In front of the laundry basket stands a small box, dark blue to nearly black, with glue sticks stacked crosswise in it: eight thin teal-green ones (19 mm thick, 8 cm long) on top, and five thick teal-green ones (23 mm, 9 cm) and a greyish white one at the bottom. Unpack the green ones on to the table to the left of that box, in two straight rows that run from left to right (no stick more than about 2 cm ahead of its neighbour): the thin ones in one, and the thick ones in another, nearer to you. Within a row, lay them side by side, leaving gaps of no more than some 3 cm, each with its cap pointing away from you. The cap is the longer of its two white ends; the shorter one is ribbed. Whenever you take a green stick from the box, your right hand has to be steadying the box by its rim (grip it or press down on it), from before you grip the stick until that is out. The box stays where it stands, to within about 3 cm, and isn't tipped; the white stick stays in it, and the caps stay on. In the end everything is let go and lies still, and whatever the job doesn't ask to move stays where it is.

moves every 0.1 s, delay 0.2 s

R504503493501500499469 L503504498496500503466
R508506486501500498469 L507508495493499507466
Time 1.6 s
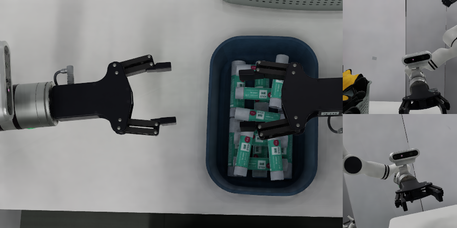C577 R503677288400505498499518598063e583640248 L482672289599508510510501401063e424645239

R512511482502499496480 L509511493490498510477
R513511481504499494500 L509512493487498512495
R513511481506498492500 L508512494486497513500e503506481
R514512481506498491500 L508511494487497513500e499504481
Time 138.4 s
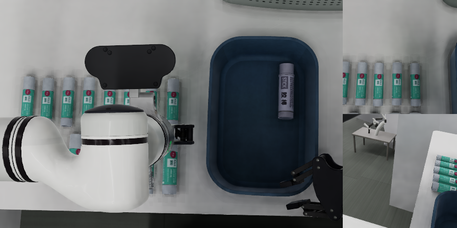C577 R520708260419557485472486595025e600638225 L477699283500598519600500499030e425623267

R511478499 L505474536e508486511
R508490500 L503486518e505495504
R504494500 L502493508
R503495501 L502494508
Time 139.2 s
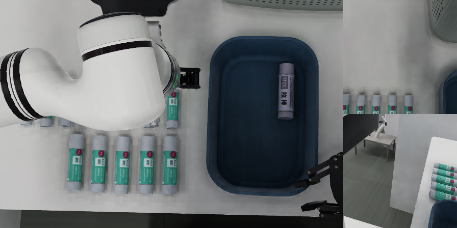C577 R524698259419557485472486595025e605634223 L479688298500598518600501499030e429616273

R502497501 L501497505
R502497501 L501497505
R501498500 L501498503
hold
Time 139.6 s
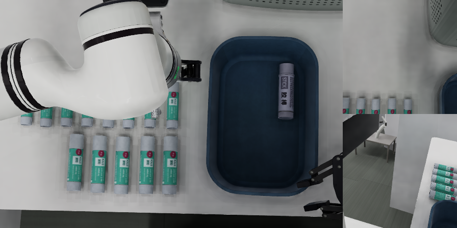C577 R525697259419557485472486595025e605634222 L480687300500598518600501499030e429615273

hold
hold
hold
hold
hold
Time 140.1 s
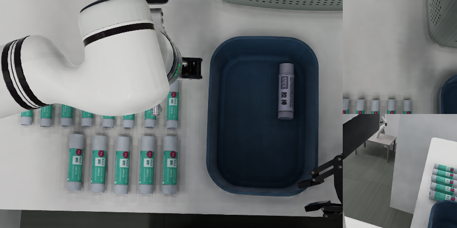C577 R525697259419557485472486595025e605634222 L480687300500598518600500499030e429615274

hold
hold
hold
hold
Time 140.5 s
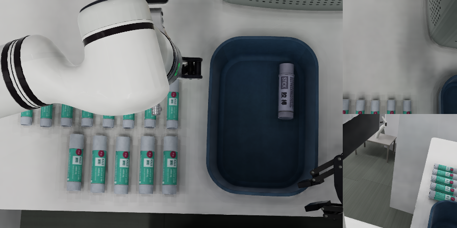C577 R525697259419557485472486595025e605634222 L480687300500598518600500499030e429615274

hold
hold
hold
hold
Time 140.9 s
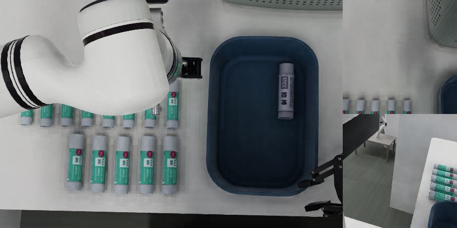C577 R525697259419557485472486595025e605634222 L480687300500598518600500499030e429615274

done
